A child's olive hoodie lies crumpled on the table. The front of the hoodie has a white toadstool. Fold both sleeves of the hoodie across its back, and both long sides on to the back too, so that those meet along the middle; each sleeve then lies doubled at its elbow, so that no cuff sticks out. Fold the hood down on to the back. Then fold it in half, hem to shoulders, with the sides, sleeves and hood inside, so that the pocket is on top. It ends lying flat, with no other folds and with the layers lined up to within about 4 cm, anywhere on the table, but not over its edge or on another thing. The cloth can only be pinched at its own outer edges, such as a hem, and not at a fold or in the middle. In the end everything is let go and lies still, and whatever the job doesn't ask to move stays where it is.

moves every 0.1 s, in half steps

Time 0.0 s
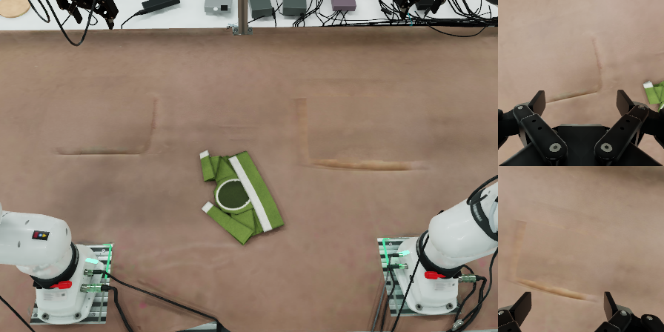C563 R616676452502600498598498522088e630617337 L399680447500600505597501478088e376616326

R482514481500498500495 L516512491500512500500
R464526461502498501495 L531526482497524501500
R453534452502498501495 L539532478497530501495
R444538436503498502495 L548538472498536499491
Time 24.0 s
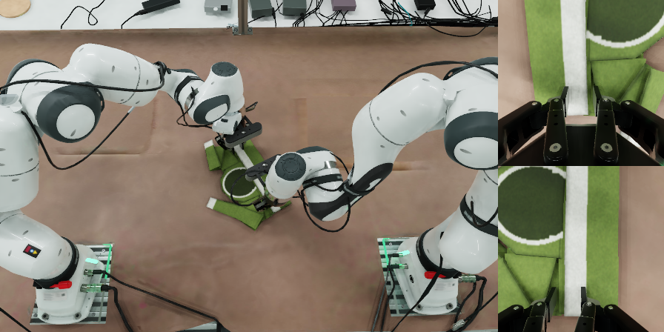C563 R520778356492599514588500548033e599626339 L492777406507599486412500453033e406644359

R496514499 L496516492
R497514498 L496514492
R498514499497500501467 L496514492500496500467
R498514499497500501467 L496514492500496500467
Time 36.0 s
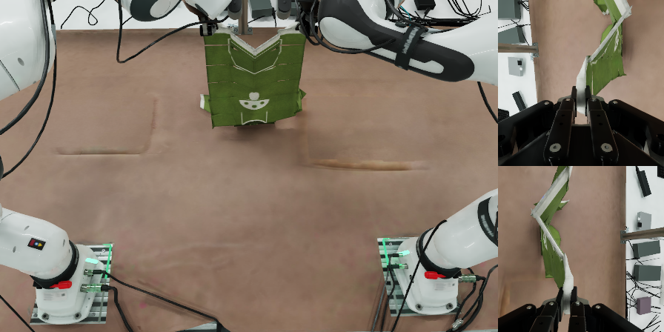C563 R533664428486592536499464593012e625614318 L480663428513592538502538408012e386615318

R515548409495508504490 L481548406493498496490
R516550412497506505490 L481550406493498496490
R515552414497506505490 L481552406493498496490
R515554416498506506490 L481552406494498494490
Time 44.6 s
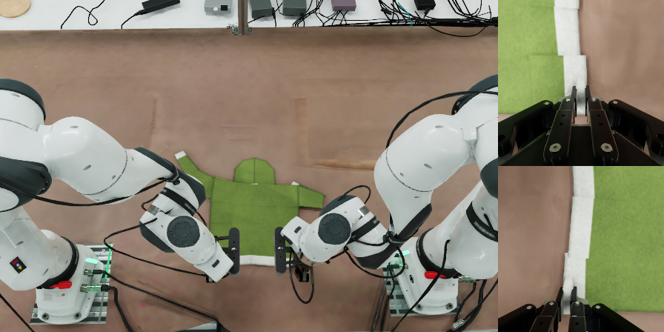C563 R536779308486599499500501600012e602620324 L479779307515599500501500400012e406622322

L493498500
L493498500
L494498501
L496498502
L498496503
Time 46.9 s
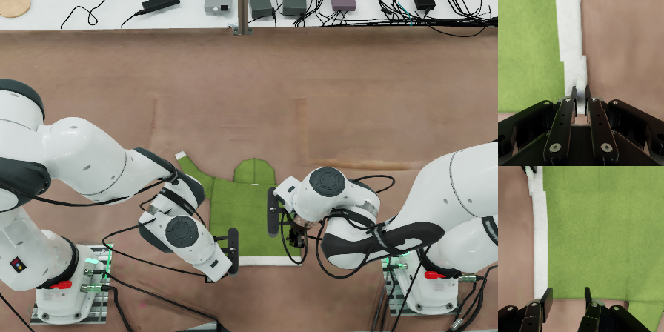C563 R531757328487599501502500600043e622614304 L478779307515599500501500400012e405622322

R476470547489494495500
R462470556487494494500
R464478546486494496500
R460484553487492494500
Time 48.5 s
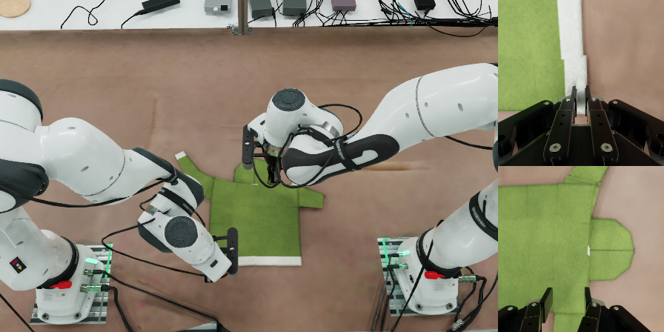C563 R518749368494600495503505600043e612618330 L478778307515599501501500400012e405622321

R456520569484492494500
R454520580487492494500
R460520563486492496500
R461524565486492496500
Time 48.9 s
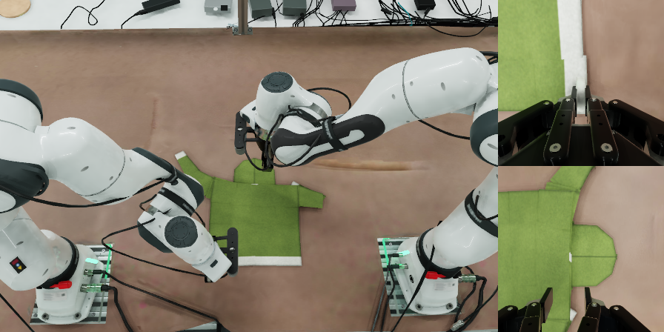C563 R514750379495600493503507600043e608622338 L478778307515599501501500400012e405622321

R462528571486492496500
R459528583487492494500
R465526566486492496500
R469552554486492496500
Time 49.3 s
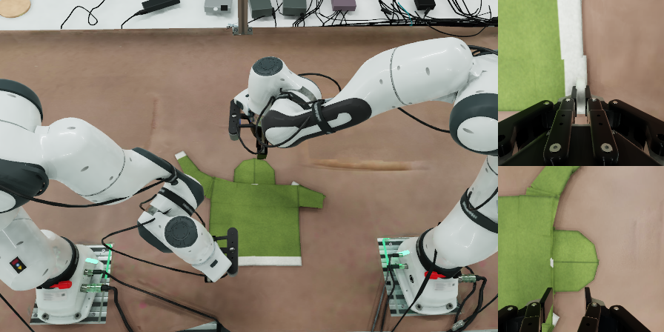C563 R511751390497600491503509600043e605627347 L478778307515599501501500400012e405622321

R471576543486492496500
R474592538487492494500
R477580528487492494500
R479576517489492495500
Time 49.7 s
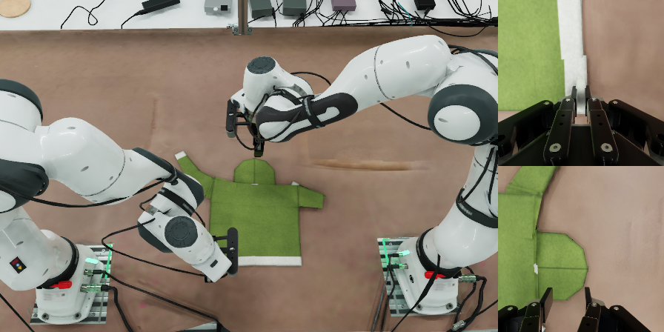C563 R509760395499599489503511599043e601633354 L478778307515599501501500400012e405622321

R482568509491492496500
R485562504492492497500
R486558503494492498500
R485552504496494499500
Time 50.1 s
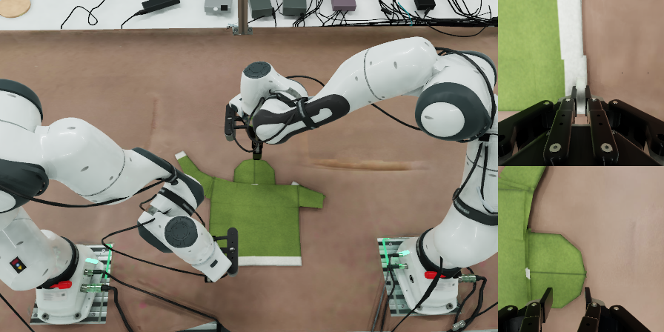C563 R509766396500599487502512599043e598637357 L478778307515599501501500400012e405622321

R485548504494494501500
R485546504494494501500
R488544504494494501500
R488544504496494499500
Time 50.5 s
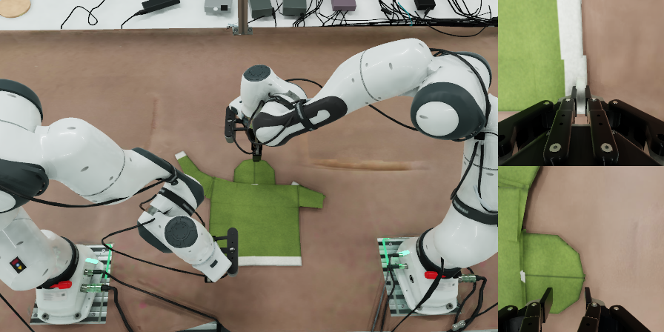C563 R509770396500599487502513599043e597639359 L478778307515599501501500400012e405622321

R488544504496494499500
R486538503496494499500
R486534503496494499500
R486528503494496501500
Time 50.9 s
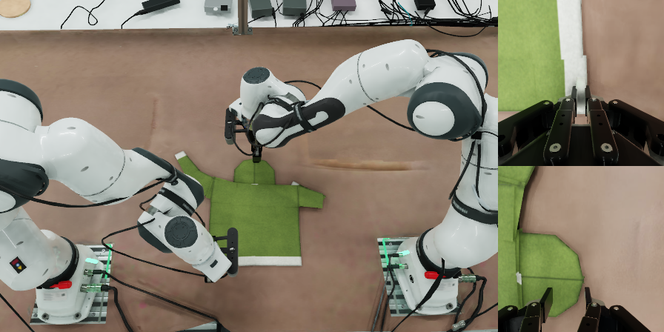C563 R509772397500599487502513599043e596640359 L478778307515599501501500400012e405622321

R486526503494496501500
R487526501494496501500
R488526499496496499500
R488526499496496499500
R488526499496496499500
R488526499496496499500
R490526501496496499500
R490524501496496499500
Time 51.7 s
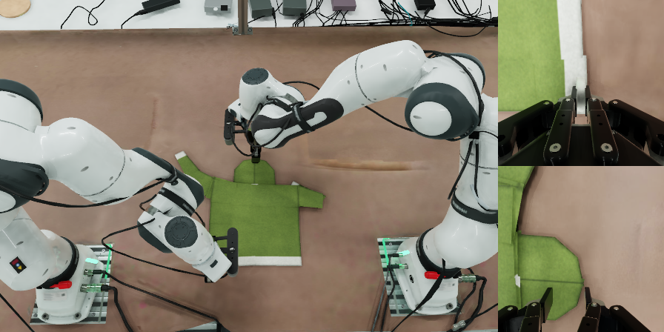C563 R508773396500599487502513599043e596641360 L478778307515599501501500400012e405622321

R493518503496496499500
R496510502
R498504503
hold
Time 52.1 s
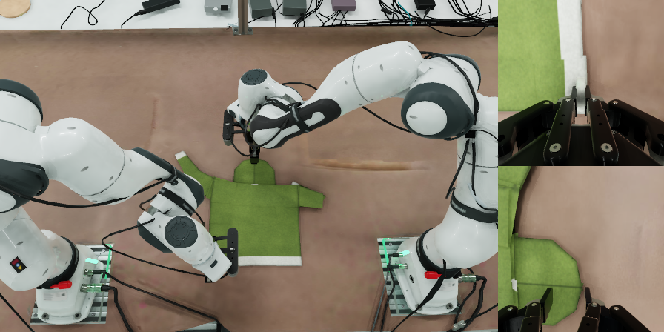C563 R507774397500599486502514599043e595642361 L478778307515599501501500400012e405622321

hold
R501504498
R501504498
R501504498
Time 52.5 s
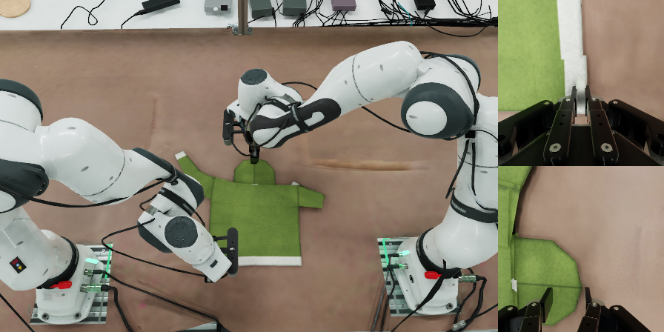C563 R507774397500599486501514599043e595642361 L478778307515599501501500400012e405622321

R501504498
hold
hold
hold
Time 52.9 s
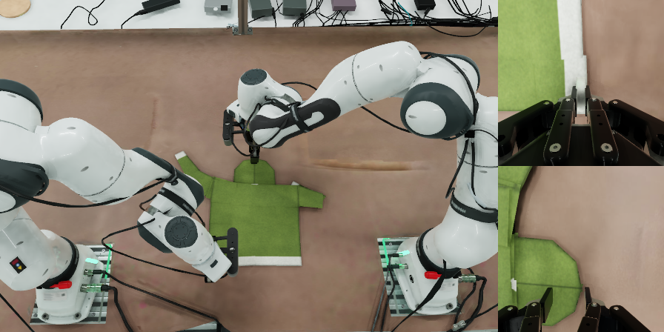C563 R507775397500599486500514599043e595643361 L478778307515599501501500400012e405622321

hold
hold
hold
hold
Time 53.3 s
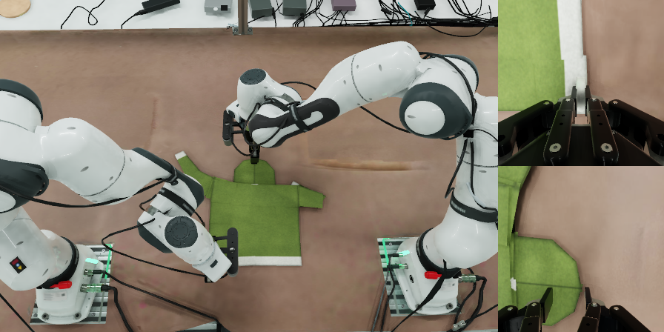C563 R507775397501599485500515599043e594643362 L478778307515599501501500400012e405622321

hold
R498512499
R498528499
R498536499
R496538502
R494530506
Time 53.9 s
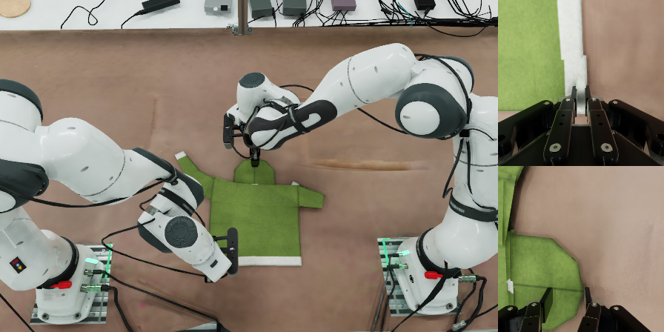C563 R508779396502599484500516599043e593645363 L478778307515599501501500400012e405622321

R493518507
R494510508504500505487
R494504508504500505487
R494502508505500503487
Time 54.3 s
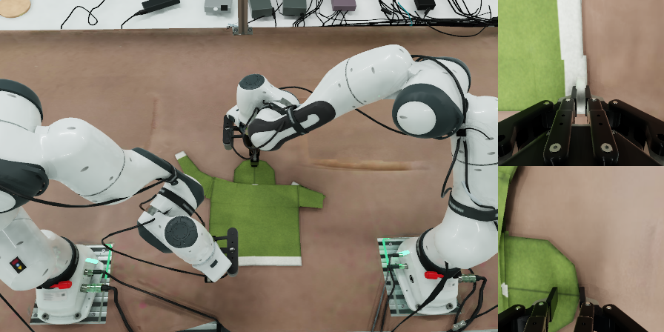C563 R507781396502599484500516599030e593646363 L478778307515599501501500400012e405622321

R496502507
R496502507
R496502507
R496502507
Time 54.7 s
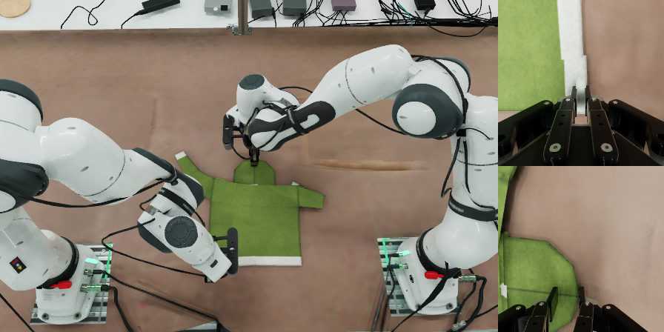C563 R507781397502599484499516599030e593646363 L478778307515599501501500400012e405622321

R498502503
hold
hold
R504504498500502500488
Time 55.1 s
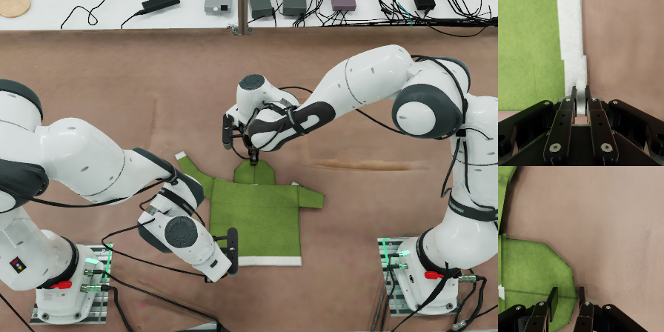C563 R506781397501599485499515599030e593646363 L478778307515599501501500400012e405622321

R504506498500502500488
R504506498500502500470
R502504497500502500481
R502502497500502500482
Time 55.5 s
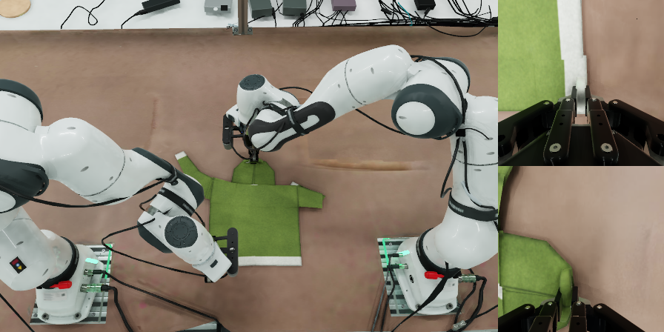C563 R506781397501599485499515599014e592646363 L478778307515599501501500400012e405622321

R502502497500500500486
R502502497500500500486
R502502497500502500486
R502502497
R502502497
R504502498
R505502496
R504482508
R504462519
